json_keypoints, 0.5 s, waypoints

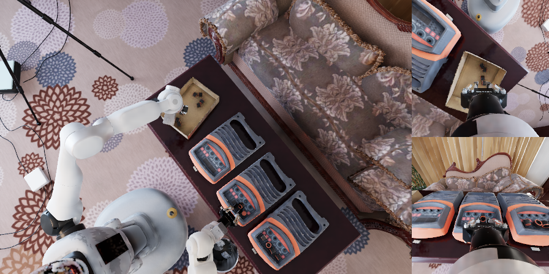R 609 -148 92, 78 7 -62, 9 -100 0, 21. L 623 381 78, 13 10 -99, -67 74 -1, 30. Camera 500 -24 1447, 11 16 -98, 84 -55 0
{"right": {"points": [515.3, -157.2, 165.4, 607.5, -128.1, 91.6, 611.4, -168.5, 91.6]}, "left": {"points": [607.6, 368.5, 195.8, 606.5, 399.6, 77.3, 640.2, 362.3, 77.8]}}

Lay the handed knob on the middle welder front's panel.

{"right": {"points": [515.0, -157.3, 165.0, 606.5, -120.8, 91.1, 611.8, -176.0, 91.1]}, "left": {"points": [605.9, 370.5, 179.4, 604.7, 403.8, 61.3, 638.6, 365.1, 61.2]}}
